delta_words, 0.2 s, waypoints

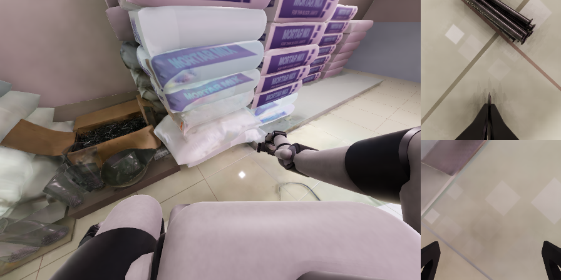R 387 657 526, 11 94 33, 95 0 -30, 89. L -416 707 103, 9 97 22, 95 -1 -33, 2. Base. Camera 738, 0 71 71, 100 1 0

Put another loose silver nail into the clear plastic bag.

R up 1 tipaway 0 close 1 L left 10 up 70 away 10 tipaway 4 ccw 8 close 2 B500500500
